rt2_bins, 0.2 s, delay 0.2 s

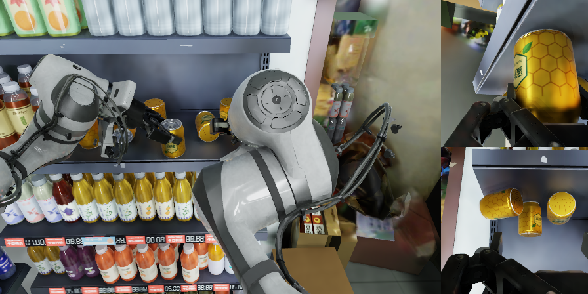R 435 54 146, 79 17 -59, -21 98 -1, 88. L 514 250 60, 42 -64 -64, 84 54 1, 66. Camera -108 2 474, 81 16 -57, 19 -98 0

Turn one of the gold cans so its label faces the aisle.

0 128 128 128 128 128 128 2 128 128 128 128 128 128 180
